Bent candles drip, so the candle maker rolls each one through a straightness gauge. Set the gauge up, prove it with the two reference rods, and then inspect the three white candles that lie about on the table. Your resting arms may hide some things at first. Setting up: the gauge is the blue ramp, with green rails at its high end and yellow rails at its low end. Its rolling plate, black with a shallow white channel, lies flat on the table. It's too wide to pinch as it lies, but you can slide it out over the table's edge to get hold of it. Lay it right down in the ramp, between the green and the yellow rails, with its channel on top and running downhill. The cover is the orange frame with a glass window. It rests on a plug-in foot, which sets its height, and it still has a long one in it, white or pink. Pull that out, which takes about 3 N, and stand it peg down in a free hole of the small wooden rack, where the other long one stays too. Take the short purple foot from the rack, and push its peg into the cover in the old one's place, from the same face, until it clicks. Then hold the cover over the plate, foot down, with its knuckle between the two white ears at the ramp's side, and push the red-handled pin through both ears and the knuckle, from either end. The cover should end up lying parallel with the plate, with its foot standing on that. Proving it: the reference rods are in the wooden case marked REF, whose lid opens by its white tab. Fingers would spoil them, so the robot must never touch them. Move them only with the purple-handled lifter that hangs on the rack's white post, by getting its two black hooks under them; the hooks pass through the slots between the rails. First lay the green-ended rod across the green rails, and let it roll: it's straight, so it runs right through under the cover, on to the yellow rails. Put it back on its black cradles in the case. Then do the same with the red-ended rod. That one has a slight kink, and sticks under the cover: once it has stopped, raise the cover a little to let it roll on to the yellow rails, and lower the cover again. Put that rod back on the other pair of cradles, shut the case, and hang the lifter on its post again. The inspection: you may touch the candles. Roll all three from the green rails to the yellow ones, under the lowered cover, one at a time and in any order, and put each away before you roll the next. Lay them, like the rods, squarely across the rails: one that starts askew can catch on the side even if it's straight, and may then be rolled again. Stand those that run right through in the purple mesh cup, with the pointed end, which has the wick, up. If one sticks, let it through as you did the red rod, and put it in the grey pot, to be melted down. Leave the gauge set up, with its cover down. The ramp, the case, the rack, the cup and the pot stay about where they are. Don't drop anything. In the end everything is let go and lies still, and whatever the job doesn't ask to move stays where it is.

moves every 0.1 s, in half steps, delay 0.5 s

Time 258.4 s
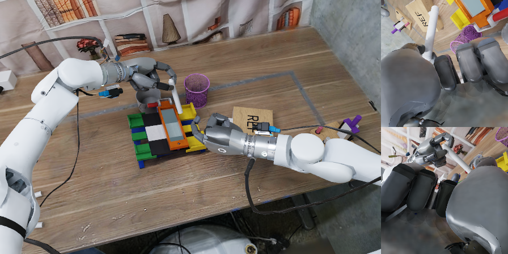C556 R510669371471514595595510528034e636627291 L488663396581555477505532594013e422619288

L554494553518478518490
L554492553518478518490
L539494530510490509490
L537496525509492507490
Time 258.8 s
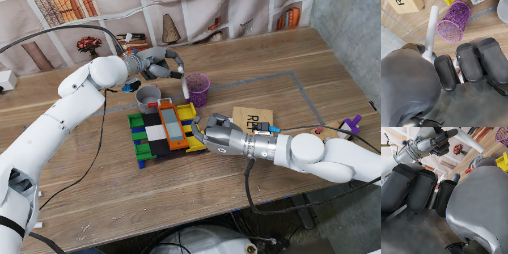C556 R510669371471514595595510528034e636627291 L494662409575567500483519597013e423618288

L521500537511484511490
L533500532509486511490
L526498518505494505490
L512510510503496503490e522514504
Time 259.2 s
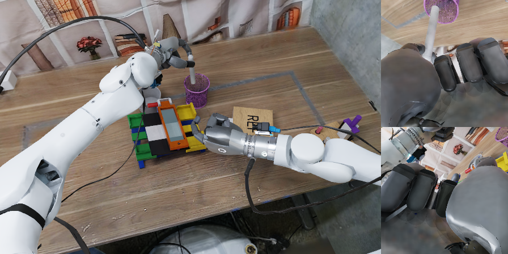C556 R510669371471514595595510528034e636627291 L502661419564574520466504594013e430619294

L500520508e517520499
L506530502
L506526502
L505518504502498501490
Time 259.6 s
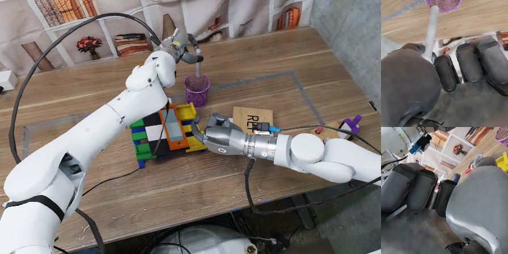C556 R510669371471514595595510528034e636627291 L507661425557576530458496591013e438620298

L506518502
L506522500
L504520501
L504512501
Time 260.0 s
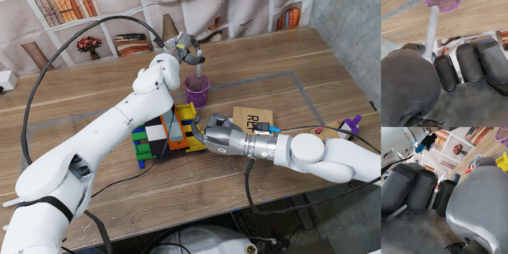C556 R510669371471514595595510528034e636627291 L507663427556577532456494590013e441622298

L504508499
L504504499
L502504499
L502504499
